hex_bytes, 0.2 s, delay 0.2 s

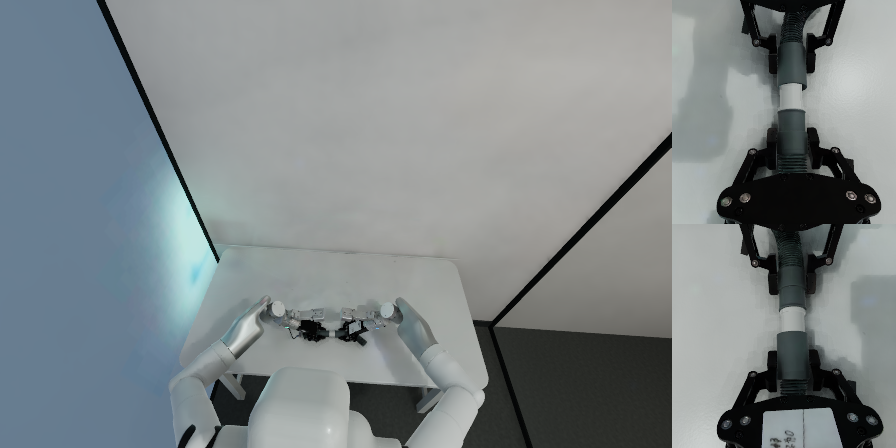R 59 1150 483, -71 70 0, -1 0 100, 27. L -27 1149 484, 71 70 1, 0 1 -100, 27. Camera 1170, 2 72 69, 100 -3 0

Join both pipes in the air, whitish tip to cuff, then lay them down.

7FA7FA8058118097ED6827F97FB80280080A80C67F
